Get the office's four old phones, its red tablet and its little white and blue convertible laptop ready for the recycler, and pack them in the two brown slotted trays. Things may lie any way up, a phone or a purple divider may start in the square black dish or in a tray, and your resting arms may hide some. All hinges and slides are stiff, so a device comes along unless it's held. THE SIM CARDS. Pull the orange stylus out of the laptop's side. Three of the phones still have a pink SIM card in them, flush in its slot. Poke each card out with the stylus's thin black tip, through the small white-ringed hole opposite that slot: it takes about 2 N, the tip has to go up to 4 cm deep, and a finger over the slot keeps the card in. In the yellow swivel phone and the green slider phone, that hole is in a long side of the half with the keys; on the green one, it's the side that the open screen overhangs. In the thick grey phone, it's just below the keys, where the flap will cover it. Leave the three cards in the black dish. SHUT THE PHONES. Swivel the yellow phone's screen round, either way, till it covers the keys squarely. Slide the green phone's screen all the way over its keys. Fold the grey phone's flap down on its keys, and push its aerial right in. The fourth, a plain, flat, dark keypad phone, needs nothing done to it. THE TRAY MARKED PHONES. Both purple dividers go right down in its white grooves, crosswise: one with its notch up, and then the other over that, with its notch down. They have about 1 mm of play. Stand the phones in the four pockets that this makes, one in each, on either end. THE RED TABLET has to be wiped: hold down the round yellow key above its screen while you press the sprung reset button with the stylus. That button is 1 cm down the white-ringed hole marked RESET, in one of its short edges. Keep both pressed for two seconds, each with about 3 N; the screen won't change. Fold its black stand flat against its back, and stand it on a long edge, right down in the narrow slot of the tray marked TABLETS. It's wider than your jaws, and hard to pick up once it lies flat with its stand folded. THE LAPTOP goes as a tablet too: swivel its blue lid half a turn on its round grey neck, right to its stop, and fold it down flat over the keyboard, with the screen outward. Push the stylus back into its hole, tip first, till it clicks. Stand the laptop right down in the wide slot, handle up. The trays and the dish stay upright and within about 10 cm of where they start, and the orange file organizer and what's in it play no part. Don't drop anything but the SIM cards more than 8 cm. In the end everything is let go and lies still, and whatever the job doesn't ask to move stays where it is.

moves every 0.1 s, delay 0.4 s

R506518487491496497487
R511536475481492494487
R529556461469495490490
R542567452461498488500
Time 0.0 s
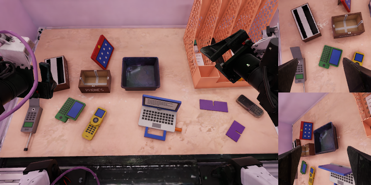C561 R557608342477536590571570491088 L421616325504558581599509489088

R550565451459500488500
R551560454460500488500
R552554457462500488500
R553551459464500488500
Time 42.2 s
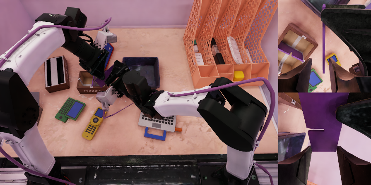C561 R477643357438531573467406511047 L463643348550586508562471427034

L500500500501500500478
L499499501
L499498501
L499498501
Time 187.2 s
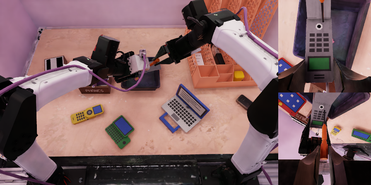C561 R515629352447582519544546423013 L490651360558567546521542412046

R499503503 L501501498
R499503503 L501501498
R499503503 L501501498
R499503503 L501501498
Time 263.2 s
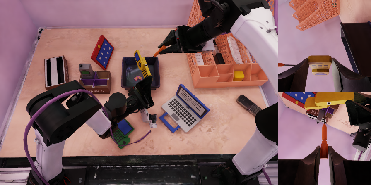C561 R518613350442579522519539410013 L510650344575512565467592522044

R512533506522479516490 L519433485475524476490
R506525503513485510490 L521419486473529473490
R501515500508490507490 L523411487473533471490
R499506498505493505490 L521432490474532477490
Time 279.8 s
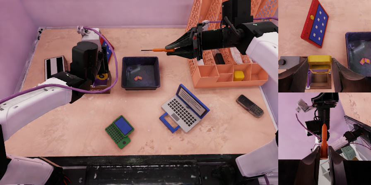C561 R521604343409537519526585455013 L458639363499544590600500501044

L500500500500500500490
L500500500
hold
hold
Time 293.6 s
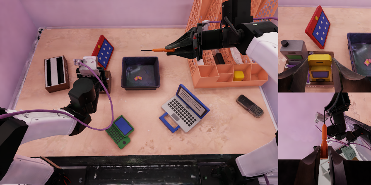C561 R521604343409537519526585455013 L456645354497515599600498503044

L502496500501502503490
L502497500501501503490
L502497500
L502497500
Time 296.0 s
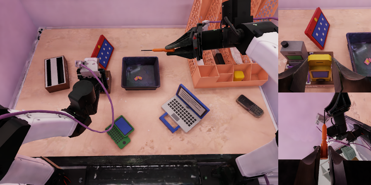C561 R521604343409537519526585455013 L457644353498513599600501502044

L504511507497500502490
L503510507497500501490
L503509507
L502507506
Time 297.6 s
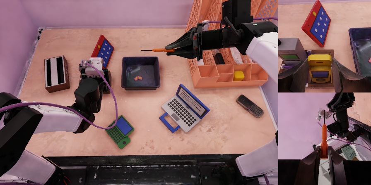C561 R521604343409537519526585455013 L458649356497517598600504503044

L500502499
L500502499
L500502499
L500502499
L500502499
L500502499
L499502499
L500502499
L500502499
L500502499
L500502499
L500502499
L501494498506501498490
L501485497513501496490
L500492492513501497490
L497499490512501498490
L497499492509501499490
L498498494506500500490
L498498496503500501490
L498499496
L498499496
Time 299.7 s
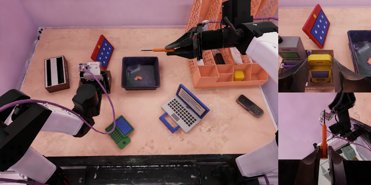C561 R521604343409537519526585455013 L457649354498509600600501502044

L498499496
L498499497501500501515
L498499498501499501515
L498499499501499501515
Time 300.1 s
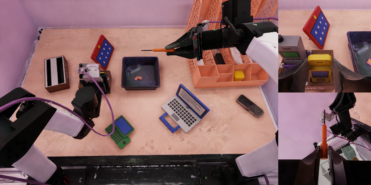C561 R521604343409537519526585455013 L457649354498507600600500502044

L499498500
L499496501
L499495502
L499496502
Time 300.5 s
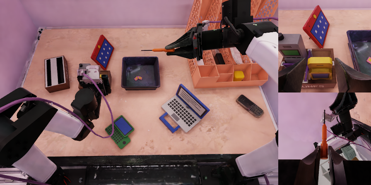C561 R521604343409537519526585455013 L457650353499507600600501501057

L494496493501496499500
L488496485501492499500
L493502469498497505500
L499504457496502509500
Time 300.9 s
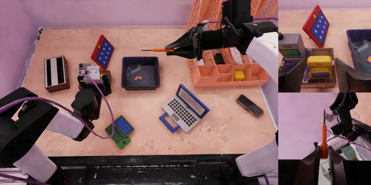C561 R521604343409537519526585455013 L457650353499507600600502501058

L511503453490517522500
L519507454484529535500
L518511456480535543500
L517522453476538548500
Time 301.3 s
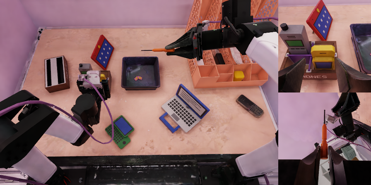C561 R521604343409537519526585455013 L456652347496509600600505503058

L513534450473537552520
L512535450472537553520
L509528451473536552514
L505523451475535551500
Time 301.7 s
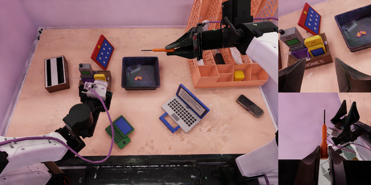C561 R521604343409537519526585455013 L462646334516515598594527481058

L503521451476535550500
L502519451477535549500
L502517452478534548500
L501517453478534547500
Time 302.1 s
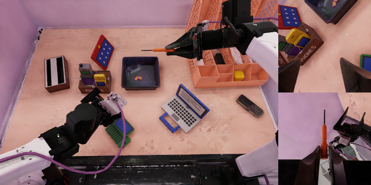C561 R521604343409537519526585455013 L468650323534544583562556445077

L500516453479534547500
L499514455479534546500
L499513455479534546500
L499513456480533545500
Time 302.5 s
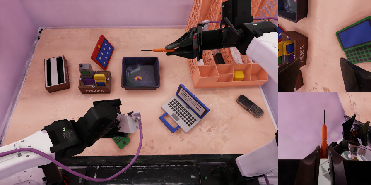C561 R521604343409537519526585455013 L474652312534570563519561423077

L501513459481530542500
L502513462482528540500
L504511469486521531500
L506509476489516524500
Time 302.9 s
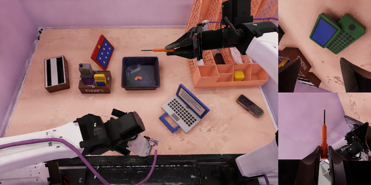C561 R521604343409537519526585455013 L481658299515592537461540417077

L497503483493508516500
L492497490495504511500
L487494494496501508500
L487492495496500507500
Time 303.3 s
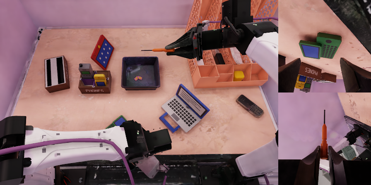C561 R521604343409537519526585455013 L489664289493597523431512429077

L488493495497500507500
L488493495497500506500
L488494495497500506500
L488496496497499506500
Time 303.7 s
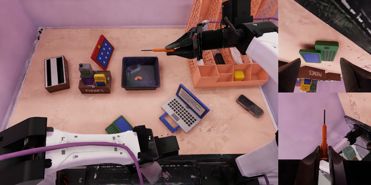C561 R521604343409537519526585455013 L491666287488597522426506433077

L491496497498499504500
L494498498
L496500499
hold
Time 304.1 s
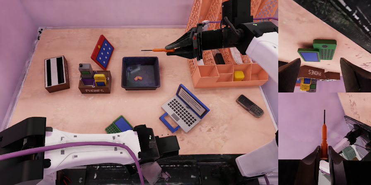C561 R521604343409537519526585455013 L490665286486597520426503433077

hold
hold
hold
L499509503
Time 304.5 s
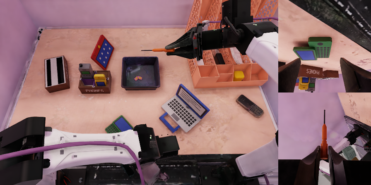C561 R521604343409537519526585455013 L488664286483597518426499433077

L498517504501500500500
L497522505
L497524506
L499522507
L501520507
L501515507
L500514507
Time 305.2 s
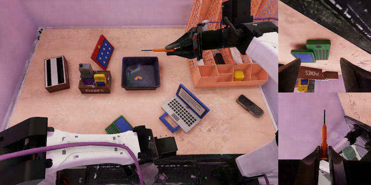C561 R521604343409537519526585455013 L487667285482597518426499433077

L499514507
L497516507
L497517507
L497514507
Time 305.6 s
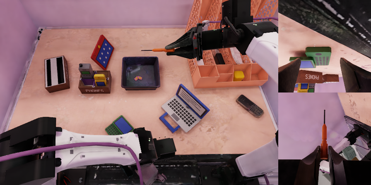C561 R521604343409537519526585455013 L487671285483597518426499433077

L498511507
L499508506
L498507506
L497507506
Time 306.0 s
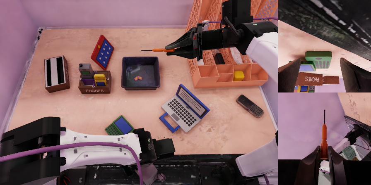C561 R521604343409537519526585455013 L487673286483597518426500433077

L497507506
L497506505
L498504503
L500501502
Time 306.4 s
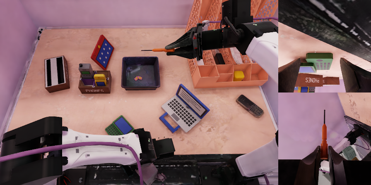C561 R521604343409537519526585455013 L487674286484597518426500433077

L500500501501500500460
L500499501501499500460
L500499500501499500460
L500499500501499500460
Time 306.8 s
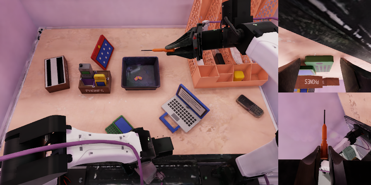C561 R521604343409537519526585455013 L487676287483597518426499433077

L500499500501499500460
L500499500501500500460
hold
hold
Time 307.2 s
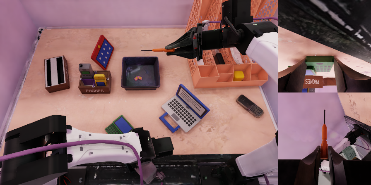C561 R521604343409537519526585455013 L487676287483597518426500433052

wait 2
R512506493500498497490 L493483504502504505490
R524512485500497493490 L486466508503508510490
R541522480504494486490 L488451520505518518490
R553527478509492479490 L496439532507527522490
R565534476511490471490 L511435547509534525490
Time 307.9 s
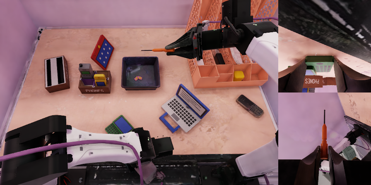C561 R521604343409538518526585454013 L487676288483597519426500433052

R571545473509488463490 L516437556510538529490
R556554475509487457490 L520444560511536529490
R539557479509485454490 L521450560512534528490
R498550484506486458490 L516460548509527522490
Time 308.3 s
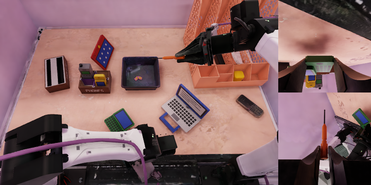C561 R531609339414548517537583458013 L486666292474593527418493443052

R465543487503489464490 L512467537506520517490
R447533489503489472490 L505477522503513513490
R444525496503491480490 L501484513501508510490
R462519506503496485490 L498489507501505507490
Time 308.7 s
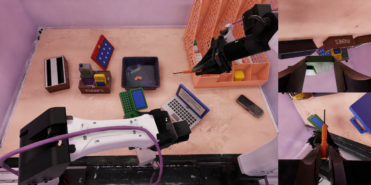C561 R546622335435574516568566470013 L494652308468583546407481469052

R475515514503500489490 L498490506501504505490
R482508516504502492490 L498490506501503504490
R482502513504501495490 L498490506501502503490
R486499510504500497490 L498491505
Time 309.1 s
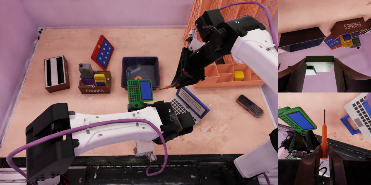C561 R528631328454588506587547487013 L497648314466578552406473479052

R492500508503500498490 L499493504
R499500507502502498490 L499496502
R501499507502502498490 L500498500
R500499507502502498490
